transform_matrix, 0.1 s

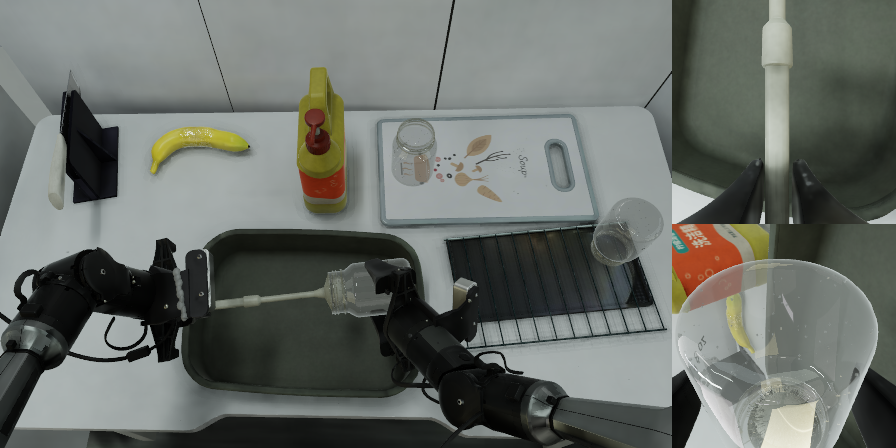R 267 -11 137, 71 48 -51, -55 -7 -83, 76. L 244 232 134, 20 -31 -93, -98 -14 -17, 15. Camera -5 0 869, 46 6 -89, 3 -100 -5
right matrix: 0.438 -0.551 0.710 0.267 -0.874 -0.074 0.481 -0.011 -0.213 -0.831 -0.514 0.137; gripper: 0.076
left matrix: 0.078 -0.976 0.202 0.244 -0.940 -0.140 -0.312 0.232 0.333 -0.165 -0.928 0.134; gripper: 0.015

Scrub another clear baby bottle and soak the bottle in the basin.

right matrix: 0.437 -0.552 0.711 0.267 -0.874 -0.073 0.480 -0.011 -0.213 -0.831 -0.514 0.137; gripper: 0.055
left matrix: 0.076 -0.976 0.205 0.245 -0.938 -0.140 -0.316 0.198 0.337 -0.168 -0.926 0.138; gripper: 0.000
